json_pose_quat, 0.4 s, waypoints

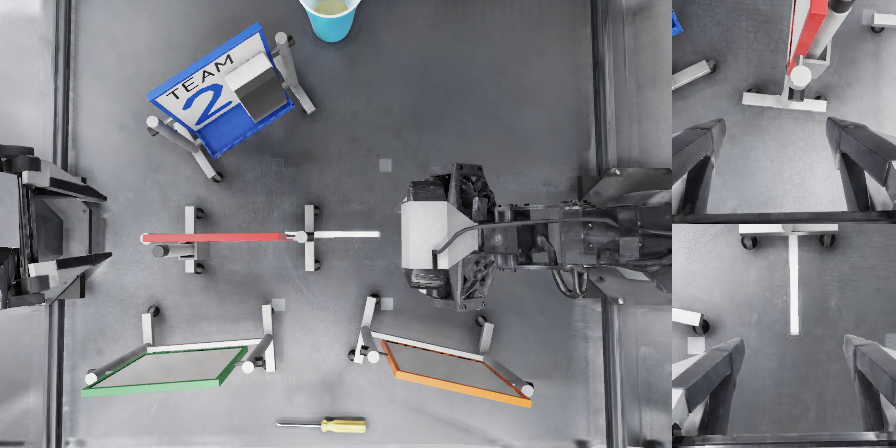R 0 -89 166, 0 55 -84, 100 2 1, 56. L 9 252 223, 4 -56 -83, -99 -12 4, 56. Camera -7 -9 722, 4 0 -100, 0 -100 0
{"right": {"position": [0.000, -0.089, 0.166], "rotation": [0.201, -0.671, -0.684, -0.205], "gripper": 0.056}, "left": {"position": [0.009, 0.252, 0.223], "rotation": [0.207, 0.719, -0.630, 0.207], "gripper": 0.056}}

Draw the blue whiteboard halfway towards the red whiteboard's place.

{"right": {"gripper": 0.057}, "left": {"position": [0.069, 0.232, 0.241], "rotation": [0.155, 0.798, -0.531, 0.238], "gripper": 0.057}}
